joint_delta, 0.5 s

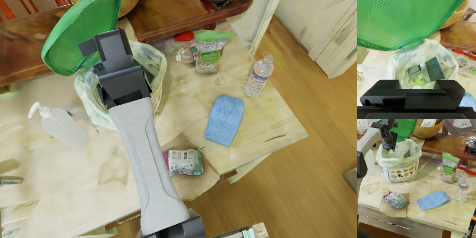R joints 4 118 129 -58 -8 -9, 503 57 252, 67 19 -72, 28 -96 0, 25. Camera 150 1 769, 42 -12 -90, -26 -97 0

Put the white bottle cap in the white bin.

R512546379715496522489
